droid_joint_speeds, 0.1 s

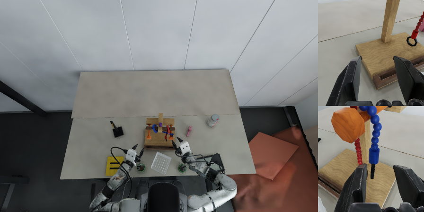R joints -55 -74 69 -27 77 -7 -25, 333 -74 132, 82 49 -29, 51 -86 -1, 32. L joints 3 59 -4 -39 -60 21 11, 292 129 119, 86 -41 -30, -42 -91 2, 37. Camera 78 22 1104, 44 1 -90, 3 -100 1

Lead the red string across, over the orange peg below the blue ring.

[0.33, -0.09, 0.07, 0.44, -0.20, -0.48, 0.77, 0.61, -0.65, -0.56, -0.72, 0.17, 0.36, 0.22, 0.39, 0.54]
